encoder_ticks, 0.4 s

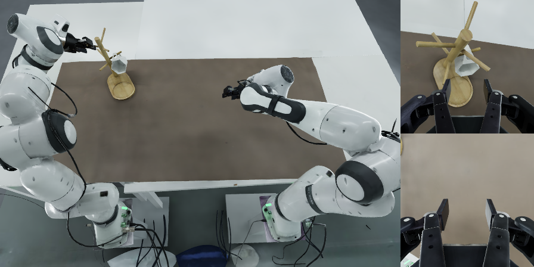R joints 37 -21 -13 -146 31 154 0, 470 -167 206, 32 49 -81, 9 -87 -49, 50. L joints 1 3 5 -103 -35 129 25, 689 488 309, 50 -33 -80, -4 -93 36, 52. Camera -183 -6 1118, 45 -2 -89, -3 -100 0
2465,1806,1899,385,2404,3800,2044,50,2060,2082,2106,876,1655,3519,2335,52

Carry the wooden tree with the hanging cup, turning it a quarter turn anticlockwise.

2465,1806,1899,385,2404,3800,2044,50,2041,2188,2100,1046,1784,3463,2358,52
